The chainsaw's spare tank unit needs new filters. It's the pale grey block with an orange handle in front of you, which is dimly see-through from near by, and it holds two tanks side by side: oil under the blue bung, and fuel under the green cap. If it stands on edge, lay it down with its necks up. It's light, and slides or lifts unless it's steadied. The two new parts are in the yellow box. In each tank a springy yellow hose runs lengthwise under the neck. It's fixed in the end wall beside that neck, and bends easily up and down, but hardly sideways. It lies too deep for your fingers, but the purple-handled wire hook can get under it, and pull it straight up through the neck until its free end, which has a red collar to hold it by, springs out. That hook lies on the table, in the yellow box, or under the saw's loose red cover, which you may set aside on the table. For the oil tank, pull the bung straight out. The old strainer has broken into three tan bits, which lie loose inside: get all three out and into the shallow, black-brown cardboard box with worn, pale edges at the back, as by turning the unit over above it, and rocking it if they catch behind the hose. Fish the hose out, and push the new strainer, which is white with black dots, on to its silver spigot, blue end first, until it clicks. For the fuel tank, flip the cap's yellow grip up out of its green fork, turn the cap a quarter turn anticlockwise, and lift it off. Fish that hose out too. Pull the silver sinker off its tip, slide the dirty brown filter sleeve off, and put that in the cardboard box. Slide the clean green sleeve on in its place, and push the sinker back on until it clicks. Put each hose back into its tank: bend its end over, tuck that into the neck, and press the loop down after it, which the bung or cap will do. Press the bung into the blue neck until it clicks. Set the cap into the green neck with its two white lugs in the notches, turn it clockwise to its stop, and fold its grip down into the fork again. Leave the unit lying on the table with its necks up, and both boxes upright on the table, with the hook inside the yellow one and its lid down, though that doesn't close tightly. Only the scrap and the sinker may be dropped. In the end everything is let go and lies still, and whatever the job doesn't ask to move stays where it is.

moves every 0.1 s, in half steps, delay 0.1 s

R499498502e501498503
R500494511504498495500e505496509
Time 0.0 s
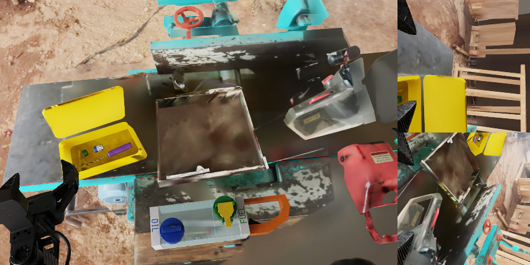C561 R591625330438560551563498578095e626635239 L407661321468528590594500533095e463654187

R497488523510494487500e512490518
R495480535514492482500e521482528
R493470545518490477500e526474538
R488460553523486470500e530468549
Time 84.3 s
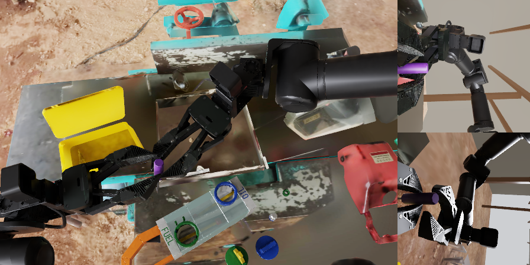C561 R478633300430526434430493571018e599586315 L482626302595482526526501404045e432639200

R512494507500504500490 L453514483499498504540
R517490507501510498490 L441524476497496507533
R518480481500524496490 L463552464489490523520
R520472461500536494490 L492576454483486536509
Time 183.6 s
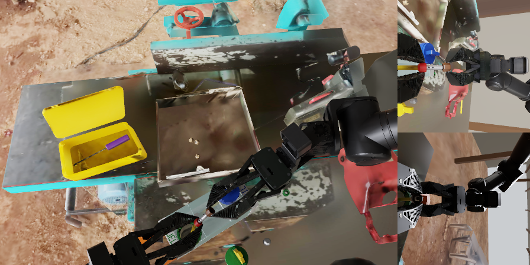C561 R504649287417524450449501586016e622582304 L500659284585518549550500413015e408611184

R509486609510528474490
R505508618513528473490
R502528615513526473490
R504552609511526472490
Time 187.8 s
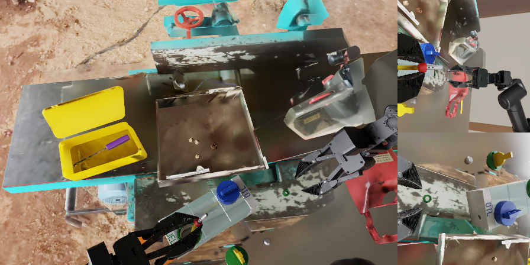C561 R561678310445582482468500595031e649592261 L500659284585518549550500413015e408611184

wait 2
R496512499
R491522496
R482532491
R477538493
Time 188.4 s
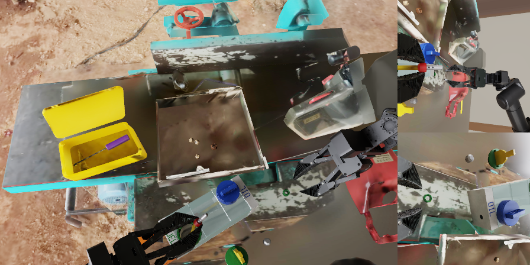C561 R560681310445582483469499595031e648592263 L500659284585518549550500413015e408611184

R480534492
R484528492
R488520493
R490514494
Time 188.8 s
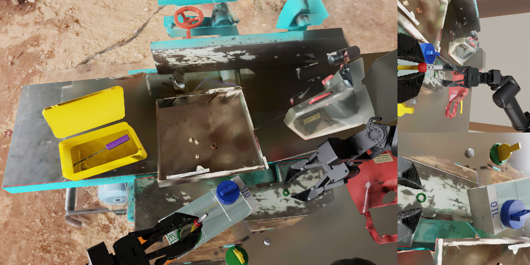C561 R556687309445582482469499595031e647591269 L500659284585518549550500413015e408611184

R494508498
hold
hold
hold
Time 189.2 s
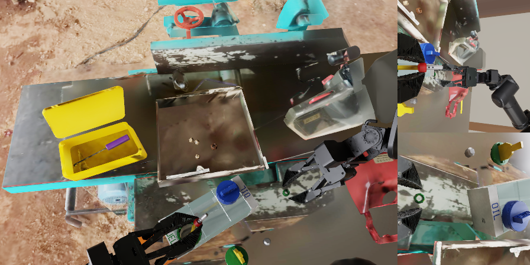C561 R555689308445582482468500595031e646590271 L500659284585518549550500413015e408611184

hold
R498500499498500499468
R500500500498500499468
R502500501500500500478
R500500500500500500484
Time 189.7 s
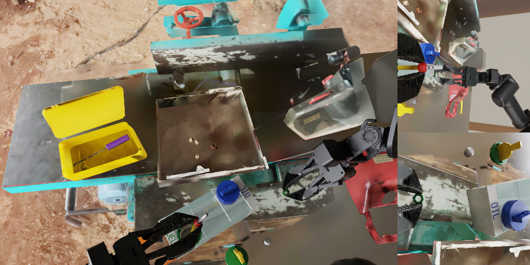C561 R555689308445582482468500595016e646590271 L500659284585518549550500413015e408611184

R500500500500500500484
R500500500501500498484
hold
hold
hold
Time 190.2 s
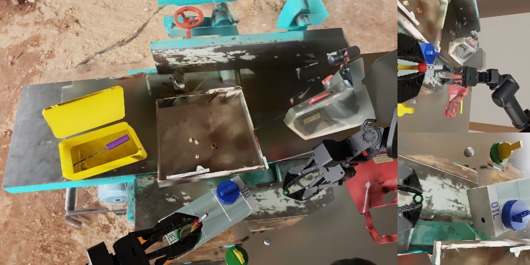C561 R555689308446582482469500595016e646590271 L500659284585518549550500413015e408611184

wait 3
R498484499
R497466501
R477438497498498506490
R460418493496498511490
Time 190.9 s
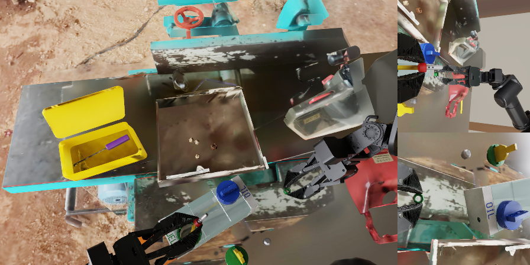C561 R554684308446582481468501595016e646590270 L500659284585518549550500413015e408611184

R430408487494496519490
R410408484493494523490
R402414476488490530490
R401420472485488537490
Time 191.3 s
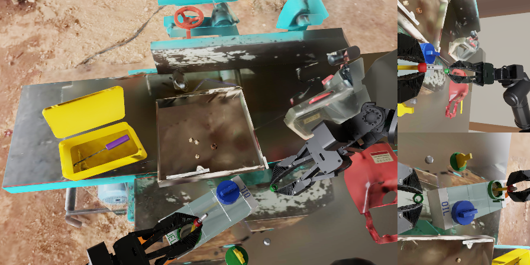C561 R539666304436572474465502593016e645590272 L500659284585518549550500413015e408611184

R418446468481488542490
R428462465478486545490
R441480464476486544490
R447490460477484541490
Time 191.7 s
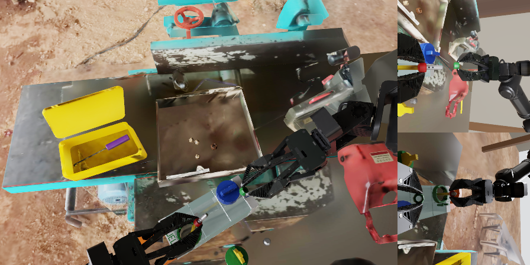C561 R522653298420545461457501590016e640585283 L500659284585518549550500413015e408611184

R450508452482488525490
R450524448487490510490
R470512467492494503490
R492508488
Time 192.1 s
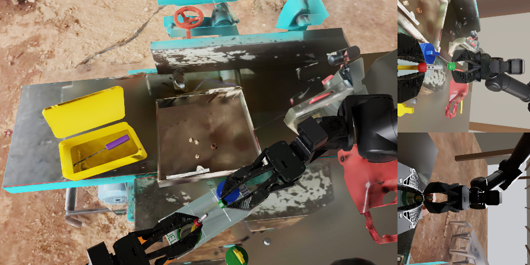C561 R510650290416522451450500586017e622580304 L500659284585518549550500413015e408611184

hold
hold
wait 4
R494494498503500499490
R489490496503502497490
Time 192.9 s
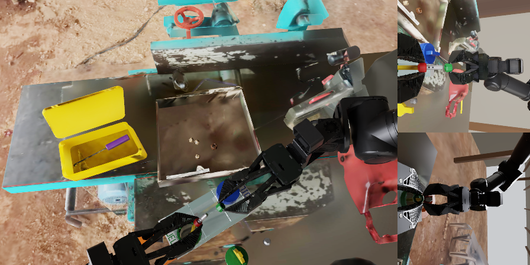C561 R510651289416522450449501586017e621580305 L500659284585518549550500413015e408611184

R482482491503502497490
R479480487504500495490
R479484487504500495490
R480490490
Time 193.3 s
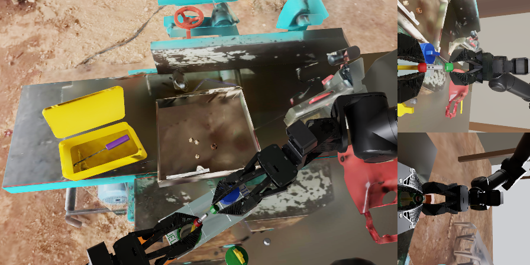C561 R506649288417527452450501587017e621578304 L500659284585518549550500413015e408611184

R487502490
R490510492
R491516490
R490520492
